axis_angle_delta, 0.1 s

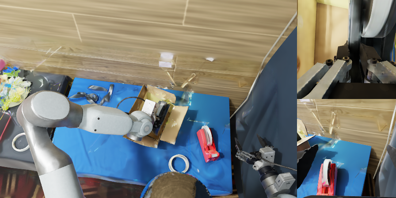R 416 -328 253, 92 28 -27, 28 -96 -3, 92. L 525 53 101, 49 -16 -86, -32 -95 0, 15. Camera 42 53 1181, 47 3 -88, 10 -99 2

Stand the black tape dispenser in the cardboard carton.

left position: -0.2 0.0 -3.0; rotation: 0.56 0.82 -0.11 0.2; gripper: 0.0
